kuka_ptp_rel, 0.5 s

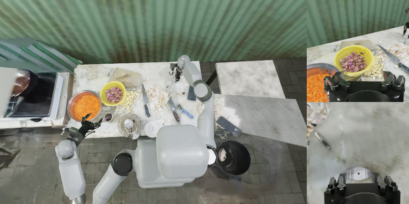R joints -156 -78 82 29 44 -16 -65, 670 -176 12, 1 7 -100, 99 -13 0, 55. L joints 136 -51 -111 -124 -55 31 49, 297 439 274, 76 -32 -57, -39 -92 -1, 88. Camera 37 47 1308, 31 0 -95, -5 -100 -1

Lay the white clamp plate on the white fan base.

R: PTP_REL {A1 2.82, A2 1.34, A3 0.03, A4 3.29, A5 -0.06, A6 -1.37, A7 -0.61}
R: GRIP(42.8)
